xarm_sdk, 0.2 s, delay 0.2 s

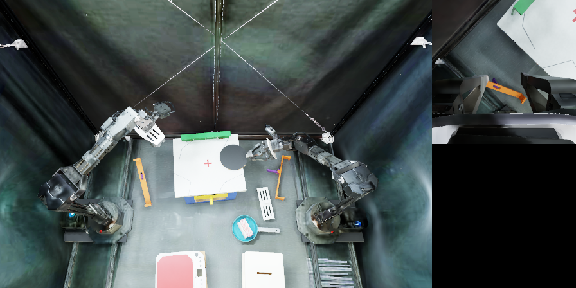R 250 -152 165, -9 90 -42, -2 42 91, 35. L 255 245 305, 12 -12 -99, -67 -74 1, 44. Camera -223 18 1238, 45 -2 -90, 0 -100 2
right.set_servo_cartesian([250.4, -152.5, 164.6, 114.5, -1.2, -174.6])
right.set_gripper_position(491)
left.set_servo_cartesian([255.1, 245.4, 305.4, 179.7, -9.8, -41.8])
left.set_gripper_position(613)

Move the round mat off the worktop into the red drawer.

right.set_servo_cartesian([254.2, -140.8, 159.8, 114.3, -1.0, -174.8])
right.set_gripper_position(473)
left.set_servo_cartesian([255.5, 245.4, 306.3, 179.7, -9.9, -41.7])
left.set_gripper_position(609)
